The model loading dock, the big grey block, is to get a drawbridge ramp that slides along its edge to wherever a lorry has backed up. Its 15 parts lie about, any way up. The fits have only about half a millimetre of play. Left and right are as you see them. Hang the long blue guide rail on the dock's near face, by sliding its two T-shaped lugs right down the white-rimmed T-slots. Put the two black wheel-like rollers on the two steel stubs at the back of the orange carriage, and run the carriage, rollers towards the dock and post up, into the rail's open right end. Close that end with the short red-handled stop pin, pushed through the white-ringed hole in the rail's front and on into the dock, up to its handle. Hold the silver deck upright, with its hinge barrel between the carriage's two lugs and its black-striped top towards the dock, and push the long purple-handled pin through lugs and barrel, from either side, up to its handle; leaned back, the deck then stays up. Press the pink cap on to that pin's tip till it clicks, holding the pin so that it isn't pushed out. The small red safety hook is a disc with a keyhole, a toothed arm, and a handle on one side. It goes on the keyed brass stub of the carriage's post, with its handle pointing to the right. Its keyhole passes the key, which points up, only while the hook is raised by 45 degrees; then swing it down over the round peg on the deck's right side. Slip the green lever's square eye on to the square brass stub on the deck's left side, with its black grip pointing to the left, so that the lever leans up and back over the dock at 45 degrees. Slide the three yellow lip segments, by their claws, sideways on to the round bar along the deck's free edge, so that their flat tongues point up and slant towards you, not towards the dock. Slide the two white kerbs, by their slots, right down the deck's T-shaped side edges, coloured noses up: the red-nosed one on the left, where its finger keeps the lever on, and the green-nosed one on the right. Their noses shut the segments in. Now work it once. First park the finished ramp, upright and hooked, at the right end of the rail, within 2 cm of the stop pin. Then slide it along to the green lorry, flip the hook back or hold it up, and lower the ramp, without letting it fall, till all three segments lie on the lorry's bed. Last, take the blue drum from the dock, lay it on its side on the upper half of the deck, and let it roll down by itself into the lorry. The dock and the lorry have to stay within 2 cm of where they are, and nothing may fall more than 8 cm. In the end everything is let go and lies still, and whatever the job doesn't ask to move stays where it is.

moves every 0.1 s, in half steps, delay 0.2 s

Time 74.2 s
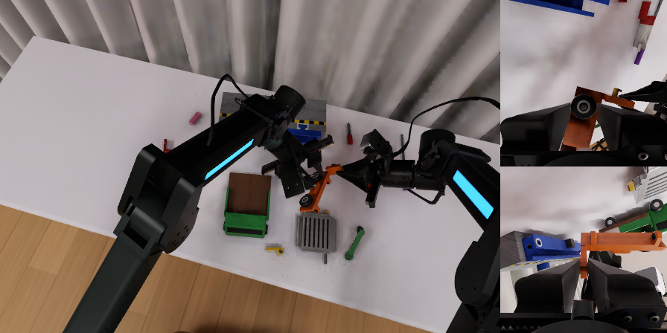C567 R551671321418551524458473413008 L541677319564572475576436511030

R504506499 L495502505
R504504499 L497502505
R504504499 L497502505
R504504499 L497502505502498502514
R504504499 L496500503502498502508
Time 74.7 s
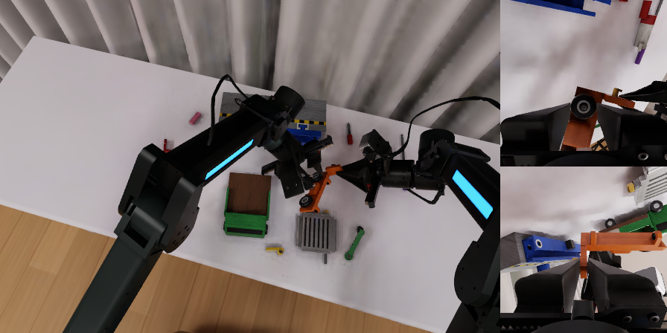C567 R551672321418552524458473414008 L541678319564572474576436511030

L498500502502498502506
L502492502
L500492502
L500492502
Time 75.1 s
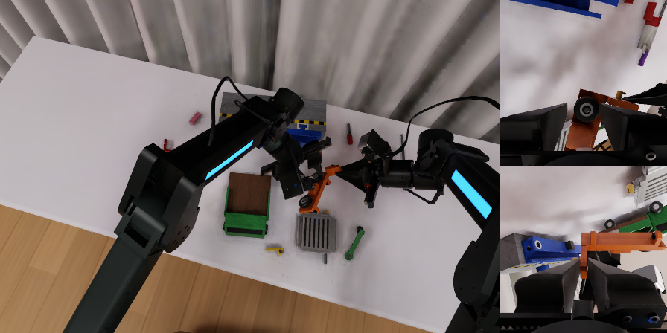C567 R550672321418553523458473413008 L540679319563573475577437511038

L502494500
L502496500
hold
hold
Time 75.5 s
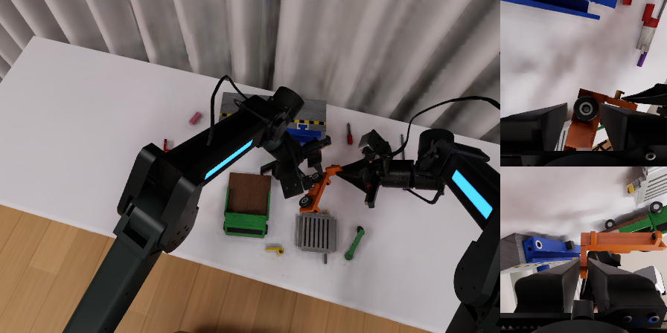C567 R551672321418553524458473414008 L540678320564573475577437512038

hold
L491488504
L481476506
L464472501498492500500
L449476497498484502500
R507484505493506493492 L430476495501470506500
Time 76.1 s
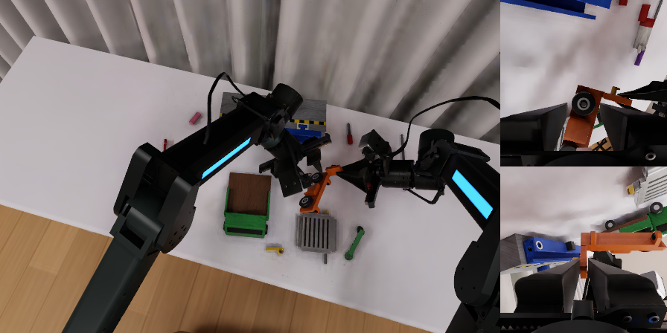C567 R551672321419553524457473414008 L538676320564573476577437512037

R514466512487510486493 L416474495503460508500
R528448521477522476492 L402470496506450509500
R536442528472530469492 L394470497505446507500
R546458530467544463492 L389468496505442507500
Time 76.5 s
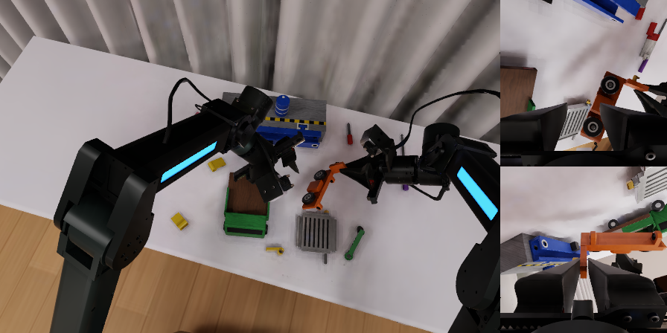C567 R553669323423559524452472417008 L523671317564576488576441528038

R551472533466552461492 L389468496505442505500
R555488535473562462492 L389466494505440505500
R556494536479566463492 L389468494505440503500
R556502540490570465492 L389468494507440503500
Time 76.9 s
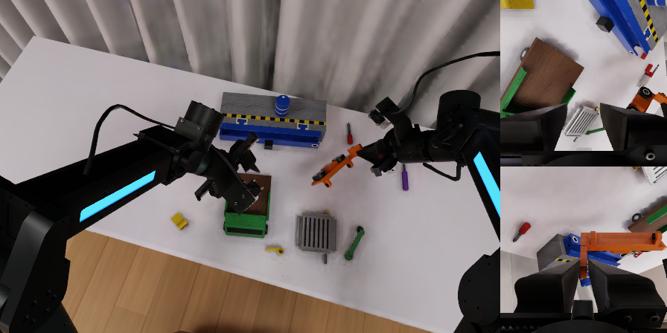C567 R561661329446580528426472438008 L501664314560579512565444552037

R557510544496572466492 L387468493506440501500
R557526544505572471492 L387466493508438501500
R555540543511572473492 L386464491508438499500
R536544540500556480493 L384464491509438496500
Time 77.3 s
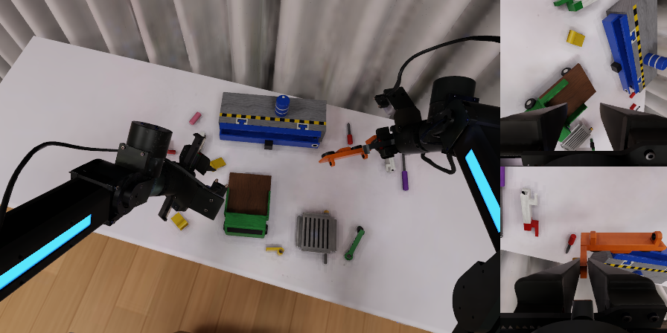C567 R571663335479591536404487476008 L480658312549580535542443570037

R518538543489540486492 L384466489509438496500
R498528531479522494492 L386466489509440496500
R488522514471510497493 L388466488511442494500
R491512504480504500492 L398472488511448494500
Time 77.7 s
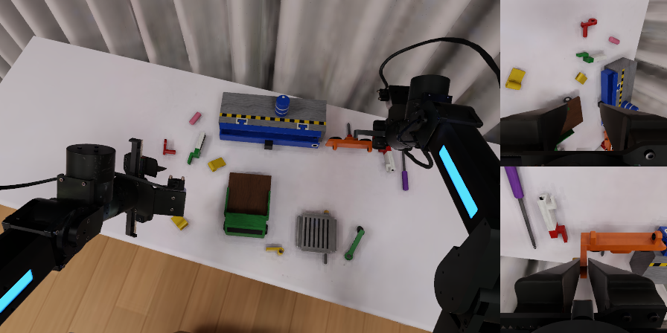C567 R576671342500593536400498506008 L458652309531577556512439578037

R499508494489502498492 L410474488509452494500
R506504497 L429478491509462494500
R507500505 L442482493508468497500
R507500507 L467490498506482499500
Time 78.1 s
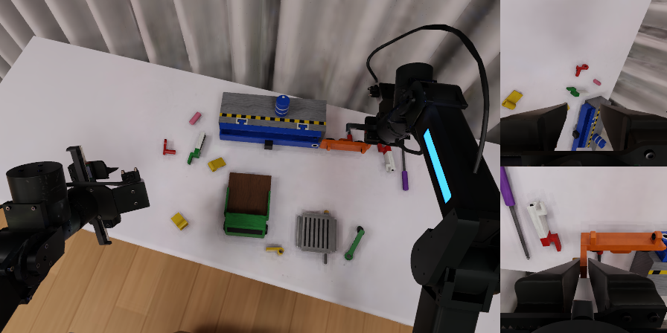C567 R574673342500597524400498508008 L440647307514572568484434574037

R507500507 L486492501504492499500
R505500505 L496494503
R503500504 L499494504
L501496504
